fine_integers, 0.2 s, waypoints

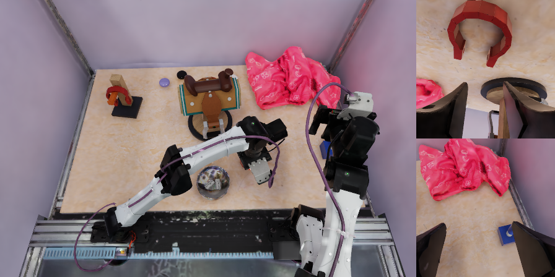R 266 -374 296, 95 -20 -25, -21 -98 0, 89. L 278 -146 84, 18 -7 -98, -36 92 -14, 44. Camera -161 -26 951, 49 2 -87, 0 -100 -3
26575,-37423,29577,23727,-2495,18400,8883,27827,-14641,8405,-5627,29150,-1624,4391

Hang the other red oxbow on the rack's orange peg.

26658,-37341,29509,23760,-2449,18431,8962,25647,-13184,7121,-3599,30159,211,4438
